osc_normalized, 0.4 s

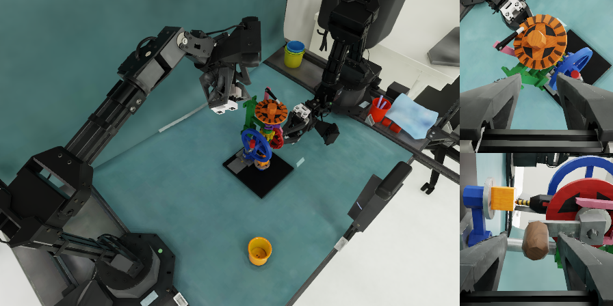R -2 -82 98, 1 100 -1, -12 1 99, 42. L 9 76 381, -21 -62 -76, -67 66 -36, 31. Camera -332 450 824, 43 -42 -80, -69 -72 0

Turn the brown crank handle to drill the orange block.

[-0.003, 0.000, 0.000, -0.005, -0.001, 0.013, 0.64, 0.000, 0.000, 0.000, 0.000, 0.000, 0.000, 0.10]
